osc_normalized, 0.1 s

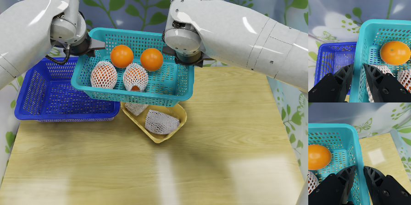R 523 -180 239, 32 -23 -92, -37 -92 10, 22. L 594 147 238, 37 6 -93, -9 -99 -10, 23. Camera 92 -27 772, 50 -5 -86, -10 -100 0

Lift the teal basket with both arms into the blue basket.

[0.014, 0.061, -0.001, 0.003, -0.001, 0.009, 1.00, 0.001, 0.062, 0.001, 0.011, -0.008, 0.010, 1.00]
